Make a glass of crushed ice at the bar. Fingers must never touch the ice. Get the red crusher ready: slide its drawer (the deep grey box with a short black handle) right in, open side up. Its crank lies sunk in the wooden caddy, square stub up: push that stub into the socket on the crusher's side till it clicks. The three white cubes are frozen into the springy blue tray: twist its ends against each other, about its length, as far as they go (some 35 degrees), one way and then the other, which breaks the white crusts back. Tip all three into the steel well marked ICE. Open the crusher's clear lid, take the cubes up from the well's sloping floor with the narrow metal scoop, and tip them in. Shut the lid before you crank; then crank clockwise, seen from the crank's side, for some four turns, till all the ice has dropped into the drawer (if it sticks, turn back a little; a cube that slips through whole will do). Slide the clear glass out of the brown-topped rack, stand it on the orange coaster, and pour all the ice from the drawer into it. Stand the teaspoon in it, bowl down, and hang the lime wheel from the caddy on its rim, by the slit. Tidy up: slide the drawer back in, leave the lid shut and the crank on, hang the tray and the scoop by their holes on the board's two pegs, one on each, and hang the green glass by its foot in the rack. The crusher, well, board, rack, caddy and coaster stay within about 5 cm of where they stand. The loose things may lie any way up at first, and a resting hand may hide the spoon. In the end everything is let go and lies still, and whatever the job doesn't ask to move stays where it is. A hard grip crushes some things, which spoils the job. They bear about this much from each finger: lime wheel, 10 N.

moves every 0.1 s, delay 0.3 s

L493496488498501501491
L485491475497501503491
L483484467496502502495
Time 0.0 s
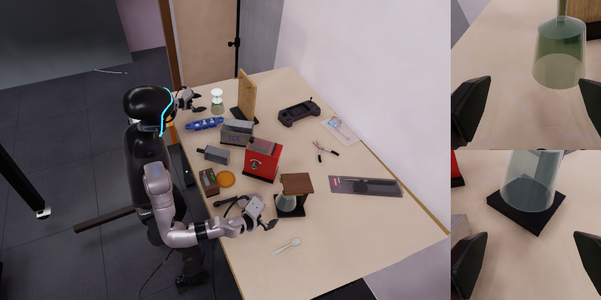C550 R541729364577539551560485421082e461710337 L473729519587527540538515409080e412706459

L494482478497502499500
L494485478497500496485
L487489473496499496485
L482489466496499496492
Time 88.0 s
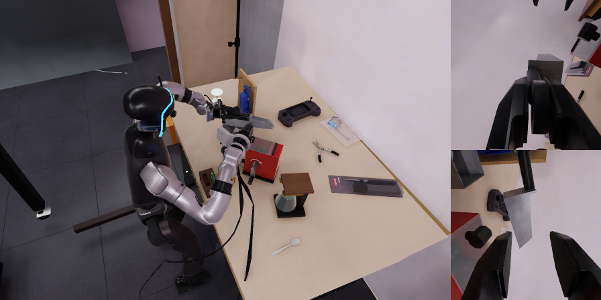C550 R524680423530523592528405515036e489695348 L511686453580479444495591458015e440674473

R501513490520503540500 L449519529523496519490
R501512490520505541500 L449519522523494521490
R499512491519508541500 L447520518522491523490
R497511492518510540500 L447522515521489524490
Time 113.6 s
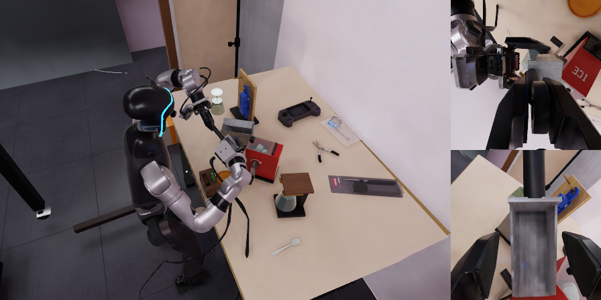C550 R505690416478520595578444530059e483703346 L489677420541569441512561579015e442662472

R499499502501500499460
R499499502501500499460
R499499501501500499460
R499500501500500499465
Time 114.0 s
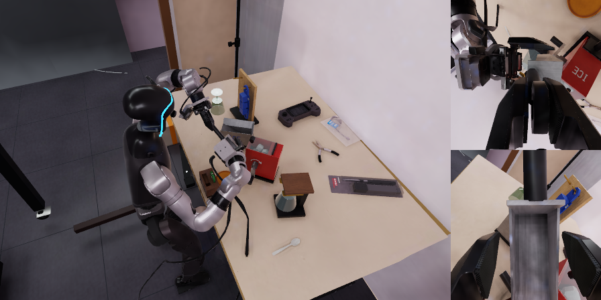C550 R505690417478520595578444530041e483703347 L489677420541569441512561579015e442662472

R499500501500500499465
R499500501500500499465
hold
hold
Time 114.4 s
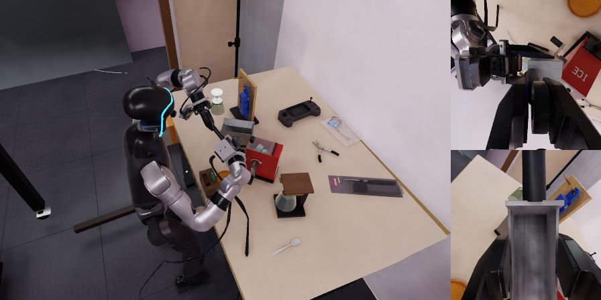C550 R505690417479520596577444529036e483703347 L489677420541569441512560579015e442662472

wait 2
L500500500499500500522
L500500500500500500522
L500500501500500500517
R502500499 L500502502
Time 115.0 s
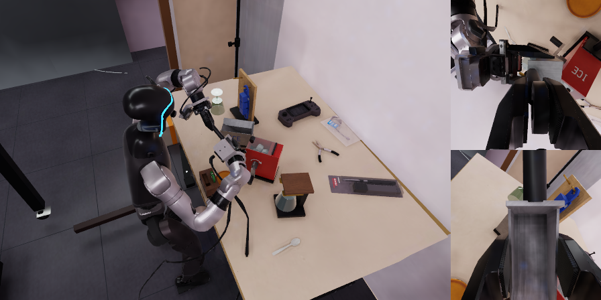C550 R505690417478520595577443530036e483703347 L489676420541569440512561578026e442662472

R502500499 L500502502
L500502501
R502500499
L493489511
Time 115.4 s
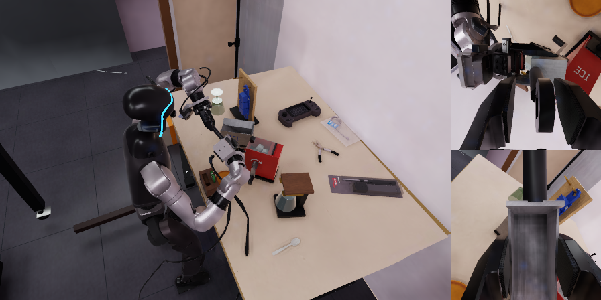C550 R504690417478520595577443530036e483703347 L489676420541568440512561578036e442662472

L486477520
L481472522497500504500
L482476520493500507500
L490491513484498518500
